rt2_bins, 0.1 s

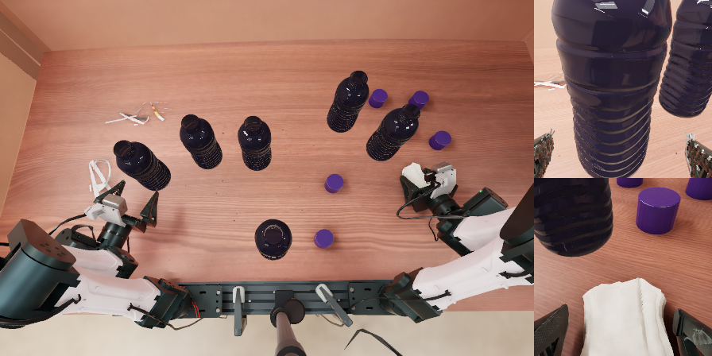R 305 -365 18, 86 26 -43, 29 -96 -1, 71. L 261 357 86, 94 -32 -13, -32 -95 0, 91. Camera 58 28 787, 31 1 -95, -2 -100 -2

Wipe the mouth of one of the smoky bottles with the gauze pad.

0 128 128 128 128 128 128 81 130 127 128 128 128 127 0
